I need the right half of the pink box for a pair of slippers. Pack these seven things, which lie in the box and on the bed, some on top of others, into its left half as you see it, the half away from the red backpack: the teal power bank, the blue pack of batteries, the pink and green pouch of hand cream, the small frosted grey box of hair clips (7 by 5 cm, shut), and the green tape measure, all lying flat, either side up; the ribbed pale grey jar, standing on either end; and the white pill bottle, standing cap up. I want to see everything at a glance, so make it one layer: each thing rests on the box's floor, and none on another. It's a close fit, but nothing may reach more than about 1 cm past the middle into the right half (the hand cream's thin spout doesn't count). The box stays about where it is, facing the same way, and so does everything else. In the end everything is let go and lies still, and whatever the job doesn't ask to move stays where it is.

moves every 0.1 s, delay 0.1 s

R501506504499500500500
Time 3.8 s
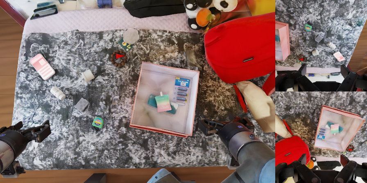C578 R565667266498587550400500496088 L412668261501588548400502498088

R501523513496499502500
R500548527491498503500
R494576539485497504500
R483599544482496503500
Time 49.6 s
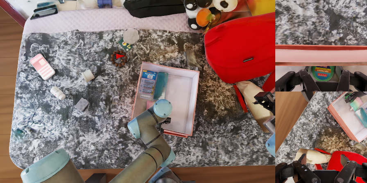C578 R615678269511599509438500579088 L523773266497599490402500520067

L495454504500503500511
L489451507500506500511
L476450511500513500511
L468451513500517500500
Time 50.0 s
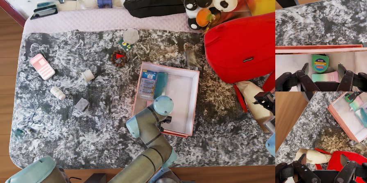C578 R615678269511599509438500579088 L521758268496599489403499525078

L462451515500519500500
L463451515500519500500
L463451515500519500500
L463451514500519500500
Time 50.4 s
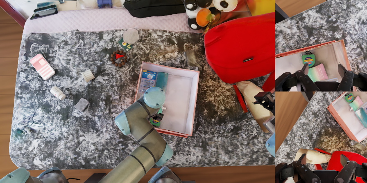C578 R615678269511599509438500579088 L508741273494599490412499547078

L462451514500519501500
L462451514500519501500
L467457513500517501500
L471463512500515500500
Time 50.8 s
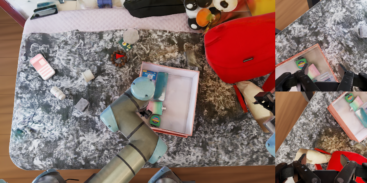C578 R615678269511599509438500579088 L495724278490599492425498566078

L483479507500508500500
L492490503500504500500
hold
hold
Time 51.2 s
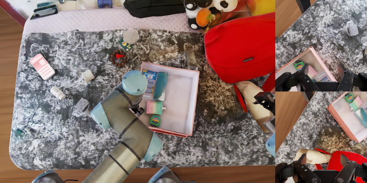C578 R615678269511599509438500579088 L490717280489599493432498574078

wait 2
L499500501
L497503502500502499500
L493507505500505499500
L488512508501508499500
L484516510501510499500
L481521512501513499500
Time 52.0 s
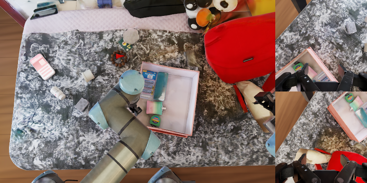C578 R615678269511599509438500579088 L487719282490599494438499578078

L478523513500515499500
L474526514500517499500
L470528514500518499500
L467530514501520500500
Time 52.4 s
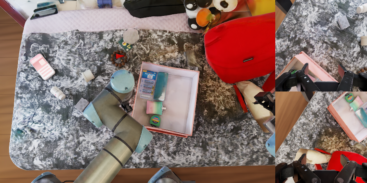C578 R615678269511599509438500579088 L479727287491600496454499589078

L465531513501521500500
L462532512501522500500
L460532510501523500500
L458532508501523501500
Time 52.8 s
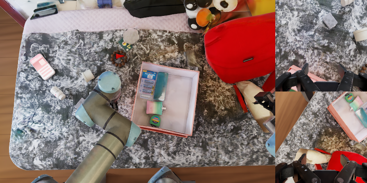C578 R615678269511599509438500579088 L467738292491600500479498598078

L457532506500523501500
L457531504500523502500
L457530502500523502500
L458528499501523502500
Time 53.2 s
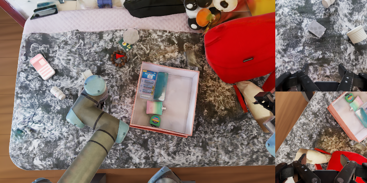C578 R615678269511599509438500579088 L452749295490599504508497600078

L458527497500522502500
L460525495500521503500
L462523495500519503500
L465521494500518503500
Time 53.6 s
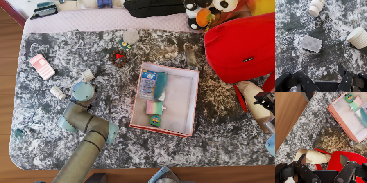C578 R615678269511599509438500579088 L437758294488599508535497594078

L468518493499516503500
L472516492499515503500
L476513492499512502500
L480511493500510501500
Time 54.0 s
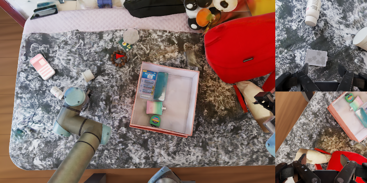C578 R615678269511599509438500579088 L426764292487599510553499585078

L485508495500507501500
L491506497500504501500
L496503498
L498502499
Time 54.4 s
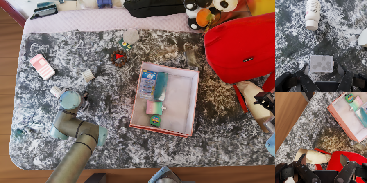C578 R615678269511599509438500579088 L422767291486598511560500580078

hold
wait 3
L499506498
L499511497500501500500
L499515497
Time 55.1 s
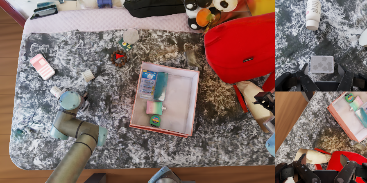C578 R615678269511599509438500579088 L421768290486598511560500580078

L500515499
L500515499
L500515500
L500510499500501500460
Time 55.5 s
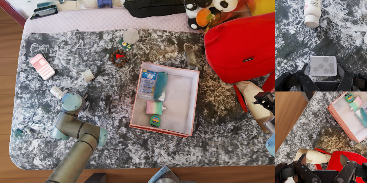C578 R615678269511599509438500579088 L421773290486598511561500579078

L500505500500501500460
L500500499500501500460
L500500500500500500460
L500500500500500500460
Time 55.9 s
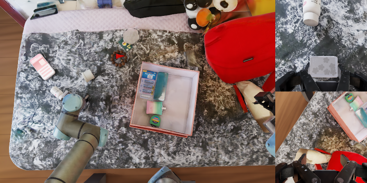C578 R615678269511599509438500579088 L421775290486598511562500579067

L500500500500500500460
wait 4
L501486500
L502473500
L514459500500494500490
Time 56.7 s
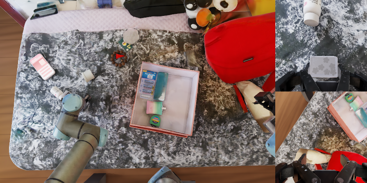C578 R615678269511599509438500579088 L421773289486598511562500579067

L525457499500489500490
L536455498500485500490
L537456498500485500490
L539456498500484500490
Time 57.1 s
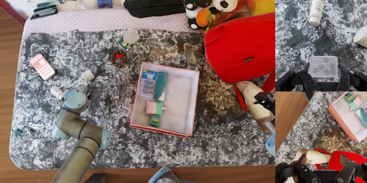C578 R615678269511599509438500579088 L430758289485599508551500586067

L538456498501484500490
L539456497501484500490
L539456497501484500490
L534462498500486500490
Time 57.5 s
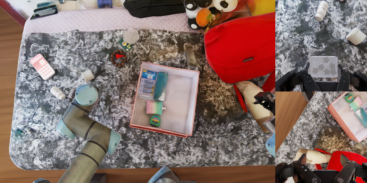C578 R615678269511599509438500579088 L443742287483598506532500595067

L529467498500488500490
L516482499500494500490
L508491499
hold
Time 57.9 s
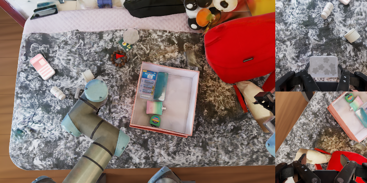C578 R615678269511599509438500579088 L452732287482598503520500598067

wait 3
L516500502
L553502504
L601506502
L631510492
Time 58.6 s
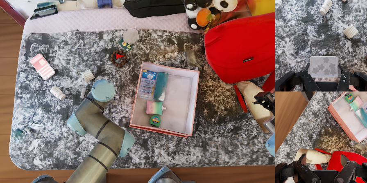C578 R615678269511599509438500579088 L463733287483598504520500598067

L629511482
L593509481
L545505489
L511502497
